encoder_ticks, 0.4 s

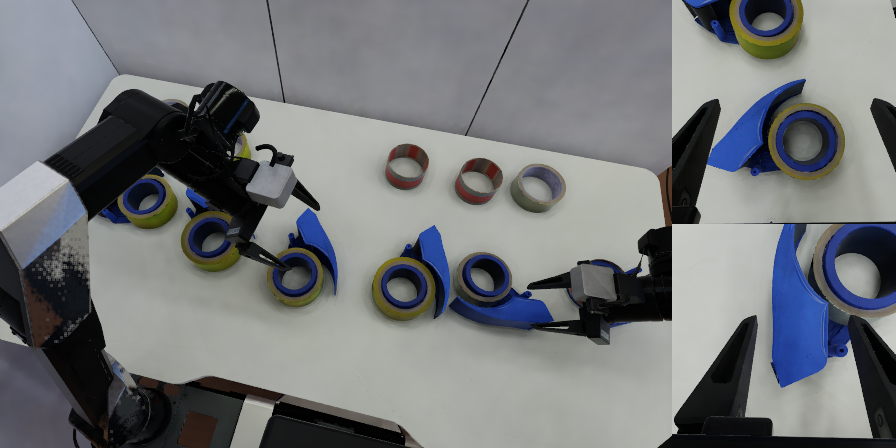R joints -10 116 -83 72 45 -112, 288 -258 89, -7 72 -69, 100 10 0, 57. L joints -18 111 -103 69 -48 75, 283 111 182, -11 -75 -65, -99 16 -2, 97. Camera 77 8 690, 41 10 -91, 23 -97 0
1940,3367,1101,2863,2560,777,57,1840,3307,877,2830,1503,2907,97

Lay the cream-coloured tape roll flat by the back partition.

1940,3367,1101,2863,2560,777,59,1852,3326,848,2868,1490,2943,97
